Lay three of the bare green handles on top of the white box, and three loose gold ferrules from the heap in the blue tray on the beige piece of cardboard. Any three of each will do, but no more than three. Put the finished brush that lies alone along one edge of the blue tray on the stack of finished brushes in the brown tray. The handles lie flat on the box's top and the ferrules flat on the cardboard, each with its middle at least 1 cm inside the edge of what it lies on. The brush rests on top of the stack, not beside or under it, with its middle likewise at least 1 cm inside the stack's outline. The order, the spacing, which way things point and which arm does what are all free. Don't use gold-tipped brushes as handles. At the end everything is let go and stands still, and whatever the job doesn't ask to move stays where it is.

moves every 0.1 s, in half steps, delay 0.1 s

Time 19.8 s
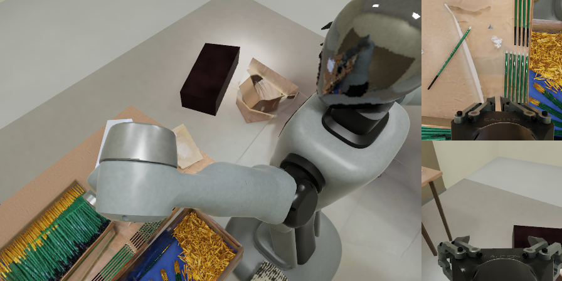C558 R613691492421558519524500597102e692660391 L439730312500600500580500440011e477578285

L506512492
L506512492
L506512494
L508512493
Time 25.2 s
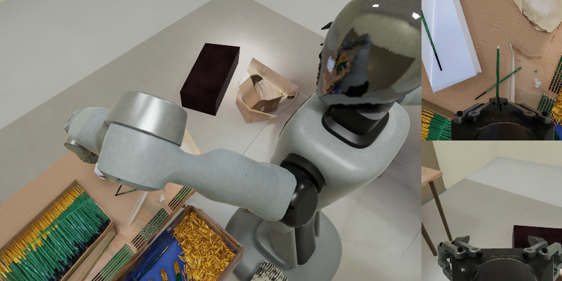C558 R613691492421558519524500597102e692660391 L428710341500600500596500471003e478576296

L466488564500484500498
L465494564501484502498
L464502569501484502498
L467506566499484503498e490520573
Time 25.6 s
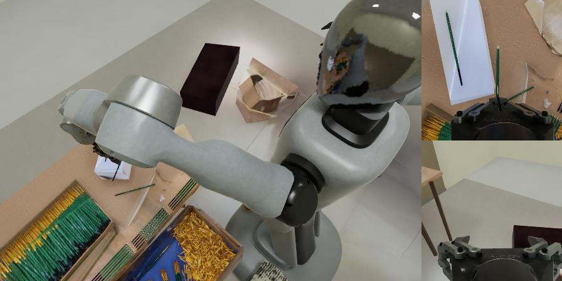C558 R613691492421558519524500597102e692660391 L422709354501600500598499483003e475579306

L467508566499484503498e494522578
L465510564499484503498
L465514560500484500498
L477506539501490502498
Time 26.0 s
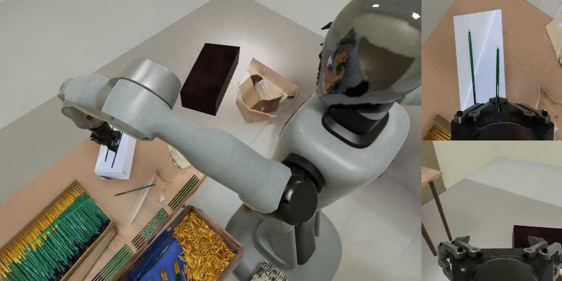C558 R613691492421558519524500597102e692660391 L417711367501600499600499494003e472584320

L481508532e508512548
L484514533500496500498e508516554
L484518528
L482512521
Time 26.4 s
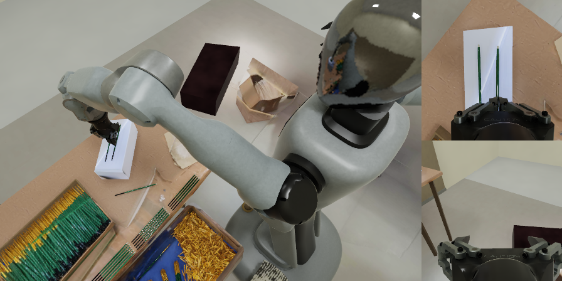C558 R613691492421558519524500597102e692660391 L414713374501600500600499498003e472588328

L487508519501496502498
L492508520
L494508515e504510526
L496506512e507508527
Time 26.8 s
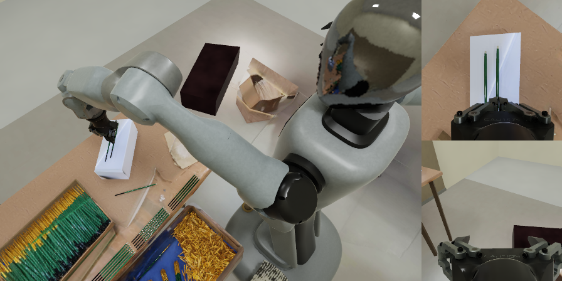C558 R613691492421558519524500597102e692660391 L411715378500600500600500500003e471592332

L495508504
L496512501
L498514501
L498510501
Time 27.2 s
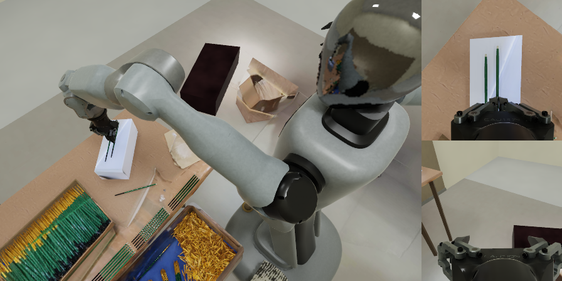C558 R613691492421558519524500597102e692660391 L411717379500600500600500500003e472593335

L498506501
hold
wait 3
L498500501500500500514
L500500500500500500508
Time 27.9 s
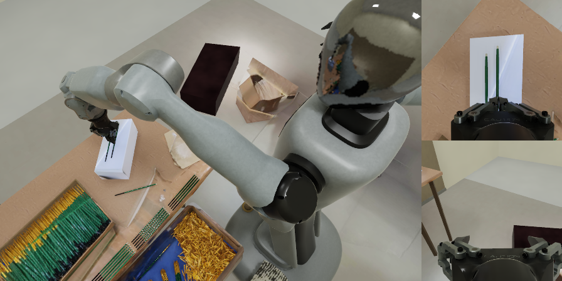C558 R613691492421558519524500597102e692660391 L411718379500600500600500500004e472593335

L500500500500500500505
hold
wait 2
L500492500
L500484500
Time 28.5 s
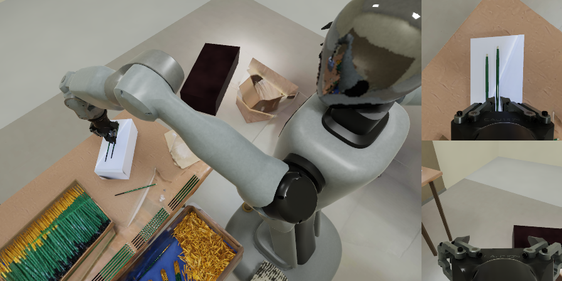C558 R613691492421558519524500597102e692660391 L411718379500600500600500500011e472593334

L515466476500508500500
L528454451500518500500
L537466435500520500500
L544488430499518498500
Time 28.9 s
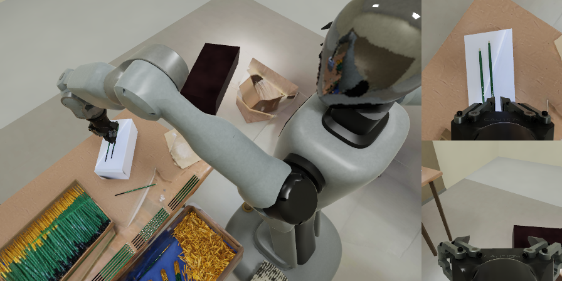C558 R613691492421558519524500597102e692660391 L414711373499600501600501492011e475586330

L544498435497516499500
L540504436497514499500
L540510436499516498500e503478438
L537512435499516498500e499482435
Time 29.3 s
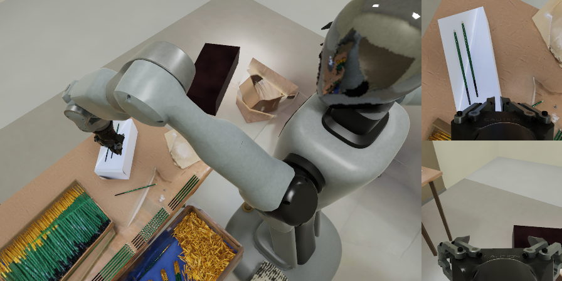C558 R613691492421558519524500597102e692660391 L421710361499600500598501479011e478578321

L542518442501516497500
L542522442500518500500
L539524439497516499500
L539524441499516498500
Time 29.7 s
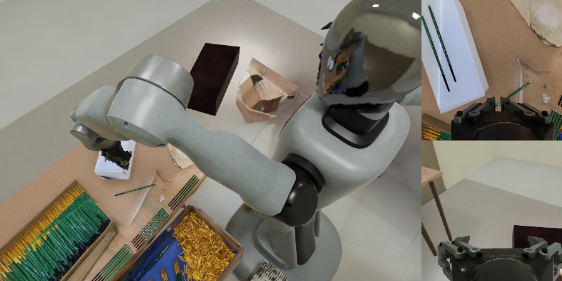C558 R613691492421558519524500597102e692660391 L428714349500600500594500467011e479575310

L537526439500516500500e501494451
L539526439499514498500e500498449
L541526444499516498500
L538526443500516500500
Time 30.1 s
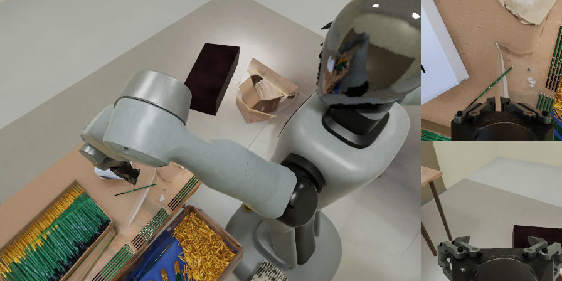C558 R613691492421558519524500597102e692660391 L435719338500600500590500456011e479574302

L538526443499516498500
L537528441499516498500
L534528444500516500500e499504460
L535526448499514498500e499504460
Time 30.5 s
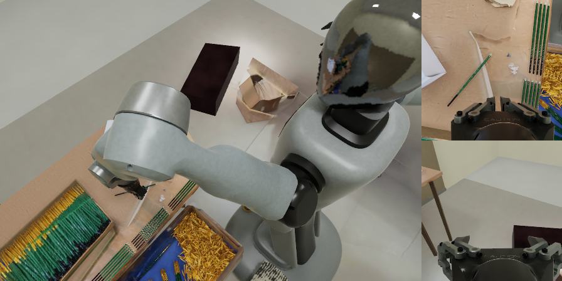C558 R613691492421558519524500597102e692660391 L441724326499600500583500445011e480574296

L525516468499508498500
L516516478
L510520480501502502500
L513524477
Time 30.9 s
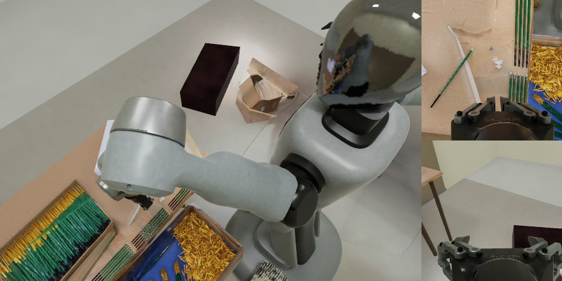C558 R613691492421558519524500597102e692660391 L445728320500600500580500440011e479575292

L513520481499502498500
L510516486
L506512487
L506510487500502500500
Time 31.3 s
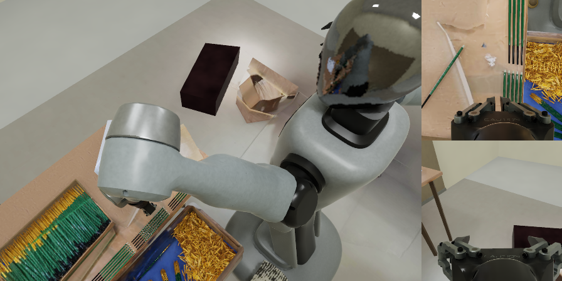C558 R613691492421558519524500597102e692660391 L447732317500600500579500439011e478576291

L507510489
L507510489
L507510489
L503508491
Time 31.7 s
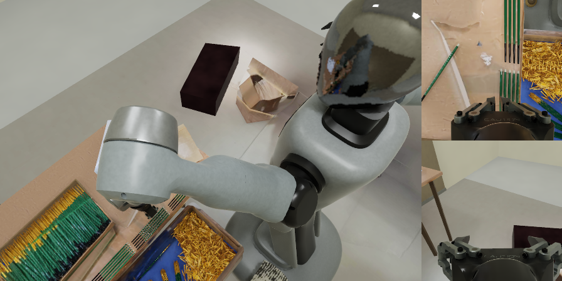C558 R613691492421558519524500597102e692660391 L448734316500600500579500438011e477577290

L502504493
L501502496
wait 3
L501506497
L501510497
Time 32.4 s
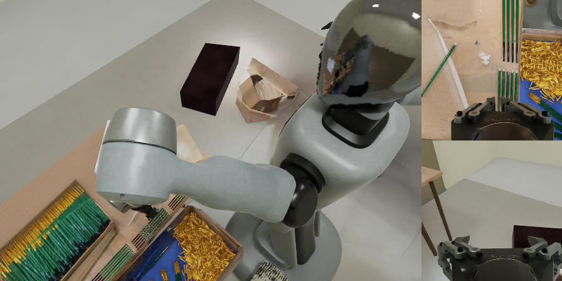C558 R613691492421558519524500597102e692660391 L449735315500600500579500438011e477578290

L500512500
L498508501
L496506501
L496506501
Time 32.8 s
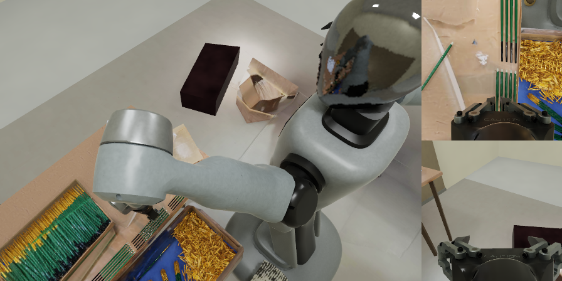C558 R613691492421558519524500597102e692660391 L449737315500600500579500439011e475579291

L496506501
L496506501
L496506501
L496504501
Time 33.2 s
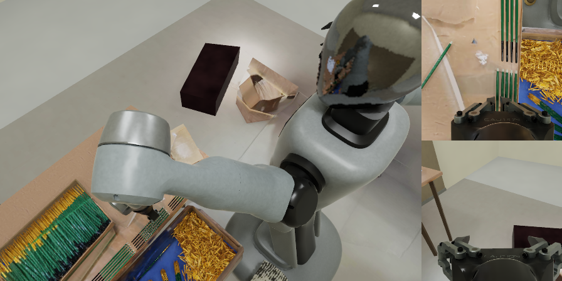C558 R613691492421558519524500597102e692660391 L449738315500600500579500439011e474580291

L495502504
L495504504
L496504501
L500500500
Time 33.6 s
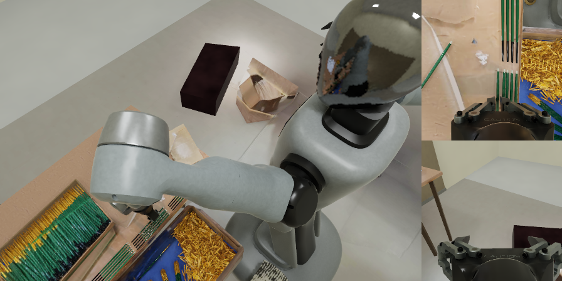C558 R613691492421558519524500597102e692660391 L449739315500600500579500438009e474580291

hold
L500498500
L500496500
hold
L498498501500500500491
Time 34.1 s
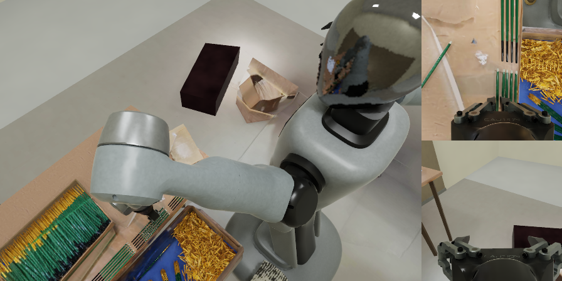C558 R613691492421558519524500597102e692660391 L449738315500600500579500439009e474580291

L498498501500500500490
hold
hold
hold
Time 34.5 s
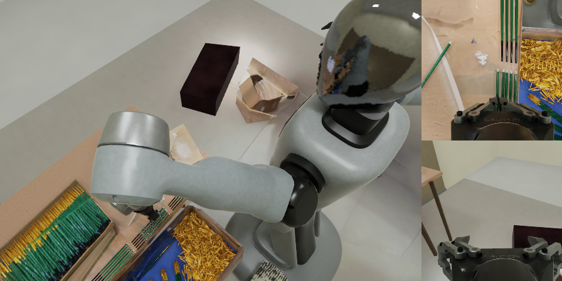C558 R613691492421558519524500597102e692660391 L449738315500600500579500439003e474580291

hold
L498490501
L498484501
L500472500
L504462499
L502474499
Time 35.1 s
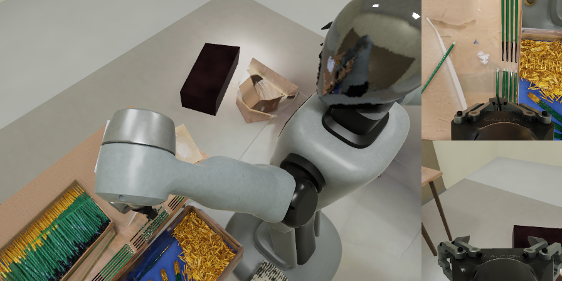C558 R613691492421558519524500597102e692660391 L449734315500600500579500439003e477578290

L502494499
L506502498
L504502499
L504502499
L504502499
hold
L489490523500492500498
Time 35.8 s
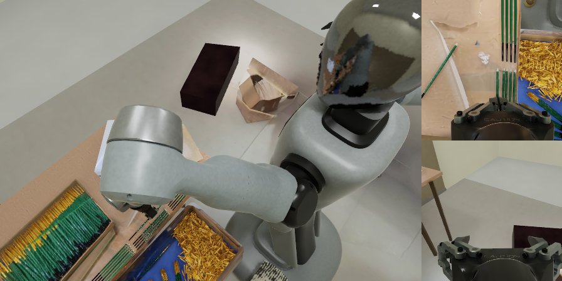C558 R613691492421558519524500597102e692660391 L449732315500600500579500438003e479576290

L473476547500484500498
L469476546501488502498
L469476546499488503498
L469474552498484501498
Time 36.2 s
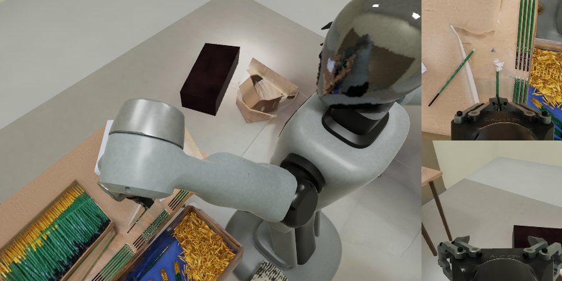C558 R613691492421558519524500597102e692660391 L446728322501600500584499446003e479575292

L464472556501486502498e494504508
L465472552501484502498e493506504
L466470558501482502498
L466472556501486502498
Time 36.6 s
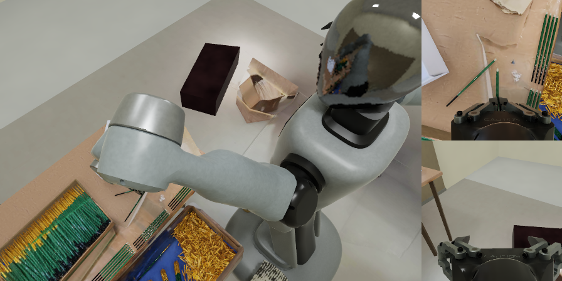C558 R613691492421558519524500597102e692660391 L440723332501600499590499457003e478576295

L466472556501486502498
L464470556501482502498
L466470556501484502498
L464474556501484502498
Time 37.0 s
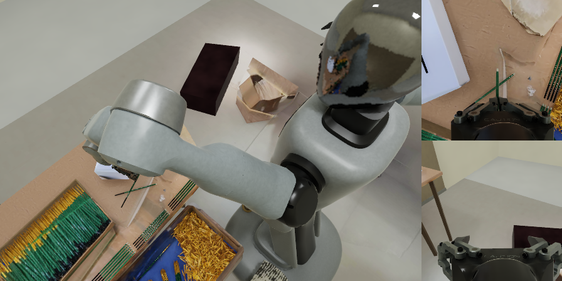C558 R613691492421558519524500597102e692660391 L435717343501600500595499468003e477576301

L463474559501484502498e490510533
L464474556501486502498
L465478558501484502498
L462482563501482502498
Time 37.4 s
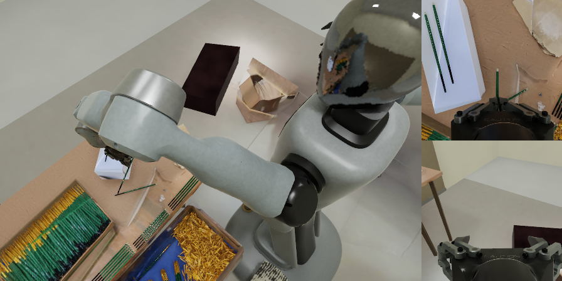C558 R613691492421558519524500597102e692660391 L429713354501600500598499479003e476578308

L465484558501484502498e502510563
L463492559501484502498e502514571
L461500559499484503498
L463504554498484501498
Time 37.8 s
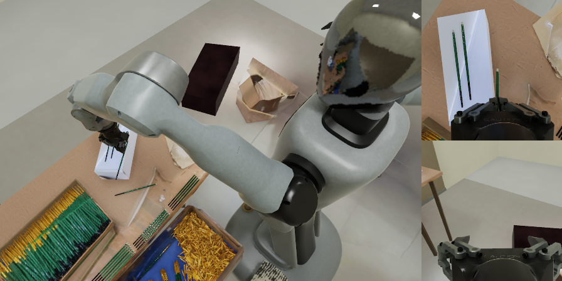C558 R613691492421558519524500597102e692660391 L423711366501600500600499492003e475581319

L470506550501490502498
L475510538501494502498e499522547
L480512530e502518544
L482510523
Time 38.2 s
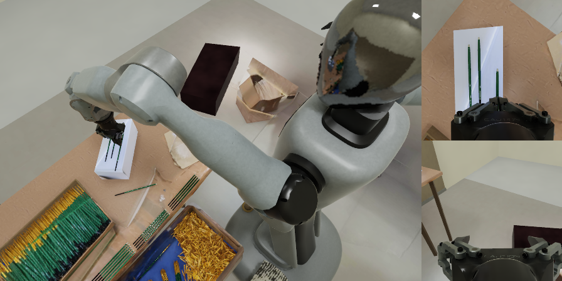C558 R613691492421558519524500597102e692660391 L418714375501600499600499499003e474586328

L485508518501498502498
L490506516
L492504513
L493504511e505506522
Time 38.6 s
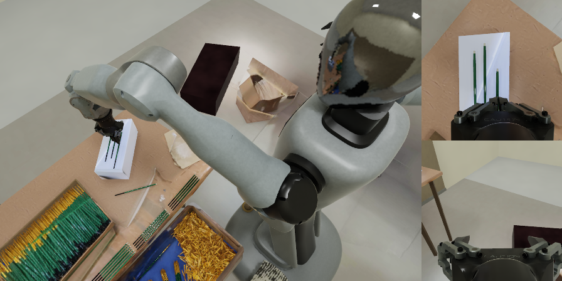C558 R613691492421558519524500597102e692660391 L416716377501600499600499499003e473589332

L496506508e506504519
L496508501
L497512499
L496508501
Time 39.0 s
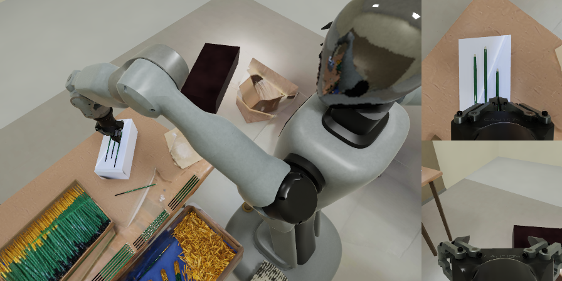C558 R613691492421558519524500597102e692660391 L416717379501600499600499499003e474590335

L498504501
hold
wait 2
L498498501500498500514
L498498501500498500508
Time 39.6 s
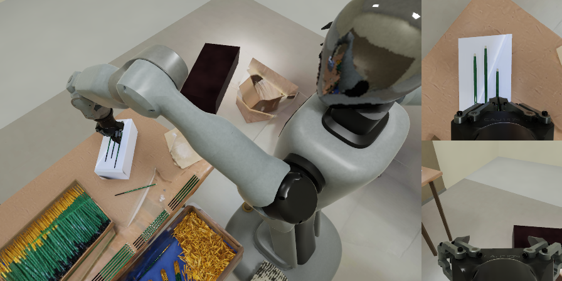C558 R613691492421558519524500597102e692660391 L416718379501600499600499500004e473591335

L498500501500498500505
hold
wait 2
L500492500
L500484500
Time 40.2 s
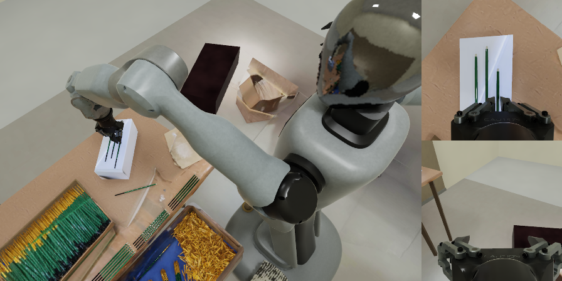C558 R613691492421558519524500597102e692660391 L416718379501600499600499500011e474590334

L519464481500508500500
L537446460501516502500
L554464446500518500500
L559494443499516498500
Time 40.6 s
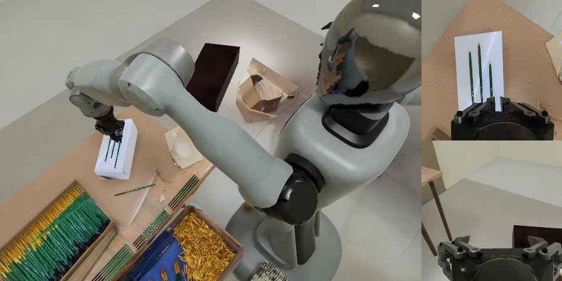C558 R613691492421558519524500597102e692660391 L419710374499600500600501493011e477583330

L561508442499514496500
L557506443499514498500
L558512445499514498500e509474444
L560516444499514498500e504480442
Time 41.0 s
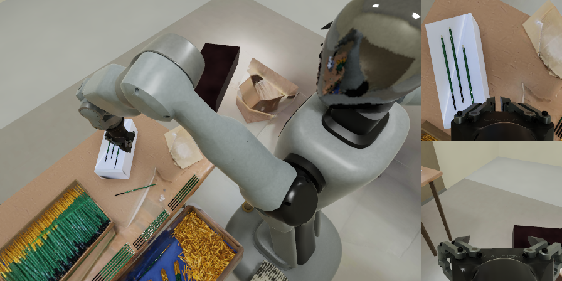C558 R613691492421558519524500597102e692660391 L429710363499600500598501483011e482575321

L559516449499514498500
L560516451499514498500
L556518448499514498500
L558518445499514498500e506488449
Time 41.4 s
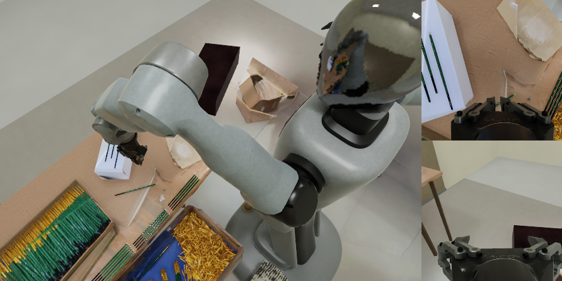C558 R613691492421558519524500597102e692660391 L440714353499600499596500473011e483572312

L558518445499514498500e505490446
L559518449501514497500
L557518449501514497500
L558518447499514498500
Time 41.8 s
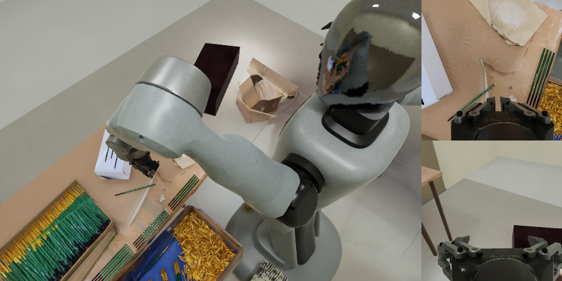C558 R613691492421558519524500597102e692660391 L450717343500600500593500463011e485570303

L558518447499514498500
L558518447499514498500e509496457
L558518447499514498500e508498455
L557516449499514498500
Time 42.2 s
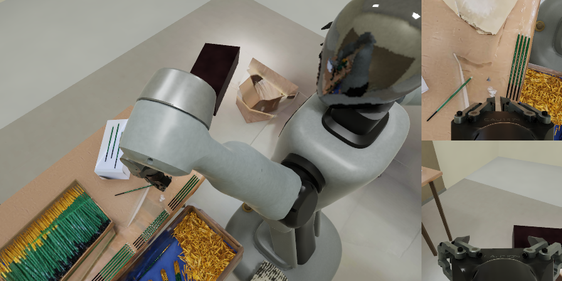C558 R613691492421558519524500597102e692660391 L460721332499600499588500453011e487568296

L557518449499514498500
L557522449499514498500
L557524449501514497500
L553534455501514497500e487514473
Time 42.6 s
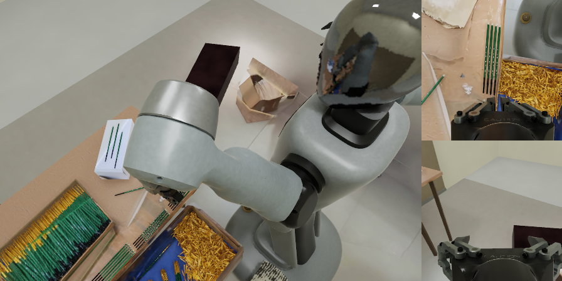C558 R613691492421558519524500597102e692660391 L469725322499600499583500444011e488568291

L549544458499512498500e470524480
L546548460499512498500
L537556467499514498500
L531564473499514498500
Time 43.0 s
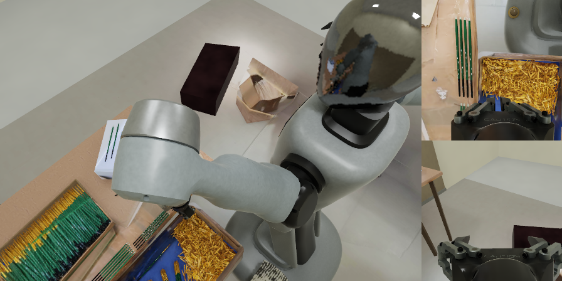C558 R613691492421558519524500597102e692660391 L477734315499600500577501436011e483573289

L526566477499512498500
L522566482499506498500
L513570489
L508570493e442582483
